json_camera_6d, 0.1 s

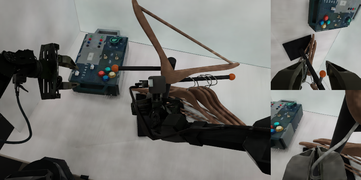R 63 12 754, 0 -42 91, 100 -2 -1, 0. L -182 -42 649, 45 6 89, -4 -100 9, 40. Camera 835, 0 -57 -82
{"right": {"position": [0.063, 0.012, 0.754], "rotation": [-0.025, -0.907, -0.420, 1.000, -0.023, -0.010], "gripper": 0.000}, "left": {"position": [-0.182, -0.042, 0.649], "rotation": [-0.892, 0.076, 0.445, -0.041, -0.995, 0.087], "gripper": 0.040}}

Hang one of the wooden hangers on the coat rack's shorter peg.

{"right": {"position": [0.063, 0.012, 0.755], "rotation": [-0.027, -0.908, -0.419, 1.000, -0.025, -0.011], "gripper": 0.000}, "left": {"position": [-0.155, -0.059, 0.632], "rotation": [-0.821, 0.242, 0.517, -0.180, -0.969, 0.168], "gripper": 0.040}}
